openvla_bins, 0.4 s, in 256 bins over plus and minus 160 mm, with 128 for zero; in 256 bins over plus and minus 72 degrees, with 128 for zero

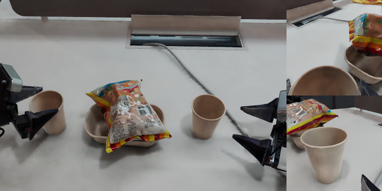R 223 62 661, -91 -24 35, 41 -66 63, 87. L -223 13 667, 77 -25 59, 61 57 -55, 78. Camera 599, 0 -68 -73

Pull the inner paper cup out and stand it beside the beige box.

128 128 128 128 128 128 255 128 128 128 128 128 128 223
